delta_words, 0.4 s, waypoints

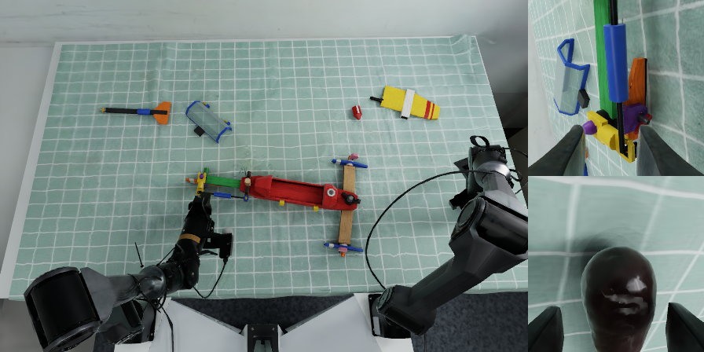R 557 885 250, 37 90 -24, 91 -30 29, 54. L -144 850 256, 10 51 85, -13 86 -50, 27. Camera 928, 0 93 36, 100 0 0

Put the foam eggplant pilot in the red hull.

R right 8 down 16 near 2 tipaway 1 open 1 L right 0 tipaway 0 open 1
